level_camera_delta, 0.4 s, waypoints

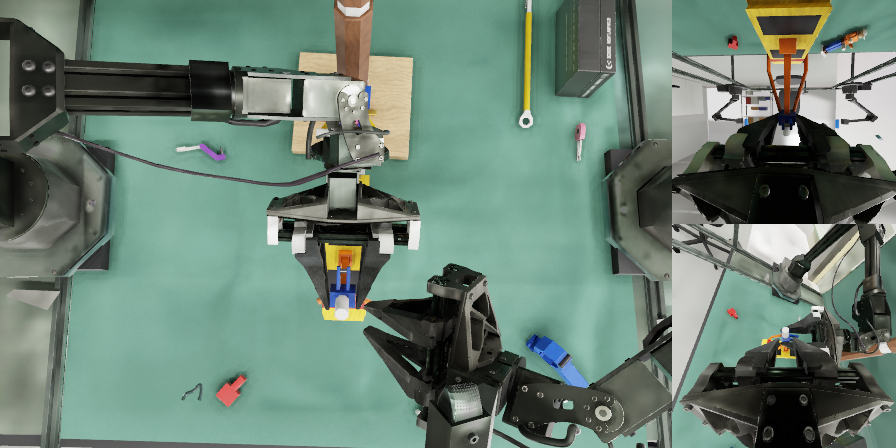R 24 539 -4, -82 49 31, 3 -50 86, 23. L -8 583 28, -3 51 -86, 100 -1 -4, 26. Camera 795, -3 98 17, 100 3 0

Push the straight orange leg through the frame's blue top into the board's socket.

R503500502499500500501 L499501497501500500487
